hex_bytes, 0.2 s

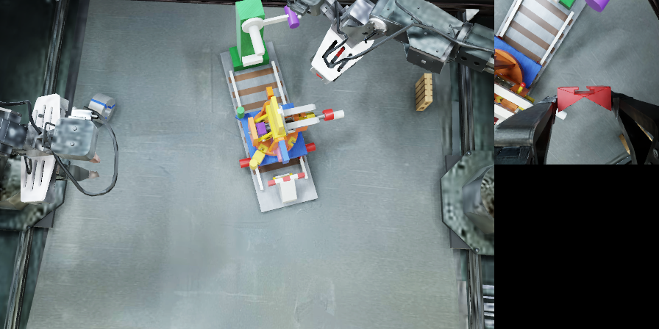R 152 774 387, -18 96 20, 64 -4 77, 51. L -237 728 181, 48 87 -4, 4 2 100, 16. Camera 948, 1 97 25, 100 -1 0

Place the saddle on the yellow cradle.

84F71D7478C883A664D67800800800800800800BF3
